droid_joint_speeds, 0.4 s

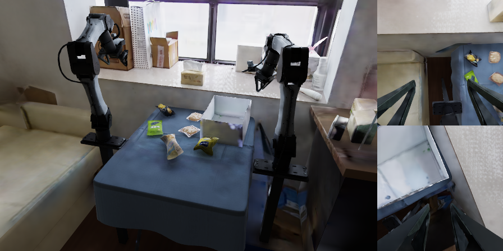R joints 13 106 108 -83 -11 -49, 357 -285 208, 12 22 -97, 89 -46 0, 40. L joints 13 77 97 -85 7 12, 272 440 301, 45 -2 -89, -3 -100 1, 98. Camera -879 -256 671, 84 23 -50, 26 -96 0

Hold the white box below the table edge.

[0.34, 0.87, 0.84, -0.09, -0.01, -0.33, 0.59, 0.00, 0.00, 0.00, 0.00, 0.00, 0.00, 0.00]
